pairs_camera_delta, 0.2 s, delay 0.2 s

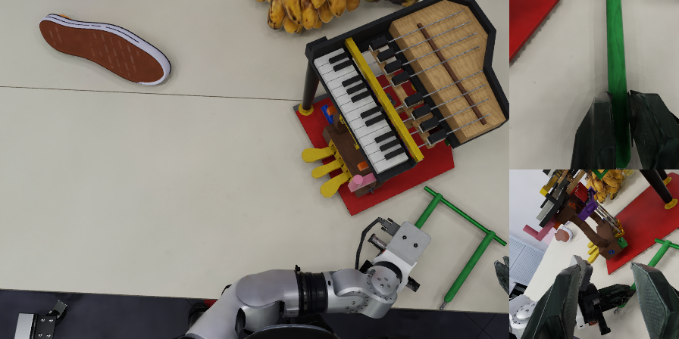R 371 142 751, -50 -76 41, 65 -3 76, 38. L 269 135 912, 51 -33 79, 79 55 -28, 12. Camera 933, 0 -31 -95

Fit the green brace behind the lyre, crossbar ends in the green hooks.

R: rotation rx=-0.1 ry=+0.0 rz=+0.1 grip=-1 | L: position x=-25 y=-15 z=-34 rotation rx=+5.4 ry=+13.8 rz=+3.8 grip=-12
